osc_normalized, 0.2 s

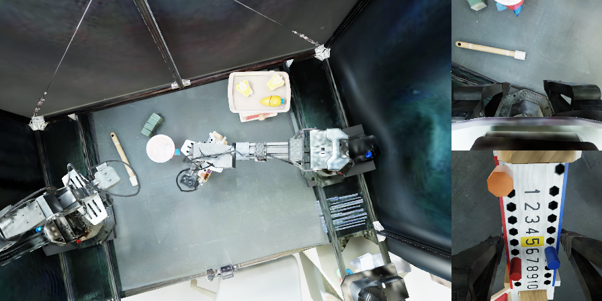R 116 -35 102, -1 -1 -100, 70 72 -1, 52. L 74 279 253, 4 -9 -100, -92 -39 0, 46. Camera 41 -83 1002, 9 -3 -100, -25 -97 0

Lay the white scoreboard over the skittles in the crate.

[0.001, 0.004, -0.001, 0.000, 0.000, 0.000, -1.00, 0.000, 0.000, 0.000, 0.000, 0.000, 0.000, -0.52]
